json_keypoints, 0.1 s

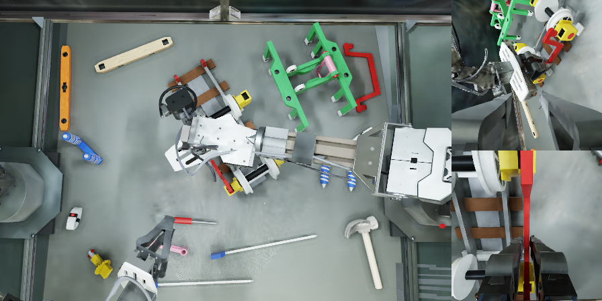R 90 36 56, 0 1 -100, -52 85 1, 7. L -59 93 222, 75 -41 -53, -51 17 -85, 26. Camera -4 0 845, 13 -1 -99, 1 -100 1
{"right": {"points": [90.2, 34.8, 175.7, 97.0, 24.2, 55.6, 83.0, 47.1, 55.8]}, "left": {"points": [-148.1, 141.9, 284.8, -70.1, 96.7, 202.4, -47.1, 89.1, 240.9]}}

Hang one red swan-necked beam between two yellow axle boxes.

{"right": {"points": [89.4, 33.6, 172.8, 95.0, 25.3, 52.8, 84.5, 42.3, 52.8]}, "left": {"points": [-148.1, 142.0, 284.8, -70.3, 96.9, 202.1, -47.0, 89.2, 241.1]}}
